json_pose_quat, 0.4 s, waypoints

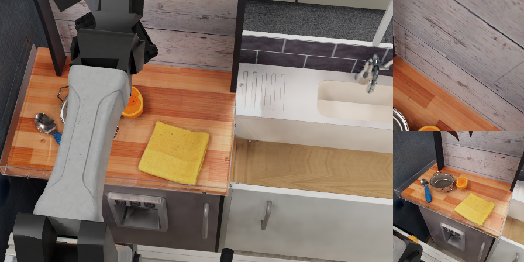R 323 12 293, 64 22 -74, 54 -81 22, 32. Camera -203 -152 1128, 44 5 -90, 11 -99 0
{"arm": {"position": [0.323, 0.012, 0.293], "rotation": [0.001, 0.880, 0.306, 0.364], "gripper": 0.032}}

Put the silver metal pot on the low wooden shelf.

{"arm": {"position": [0.286, 0.028, 0.232], "rotation": [-0.028, 0.780, 0.585, 0.221]}}
